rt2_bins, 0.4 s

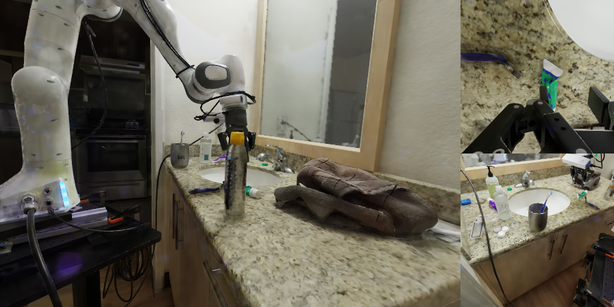R 403 -401 94, -8 -21 -97, 93 -36 0, 49. Camera -213 -811 219, 80 58 -14, 59 -80 4

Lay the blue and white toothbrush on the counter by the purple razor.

0 137 161 139 125 126 129 113
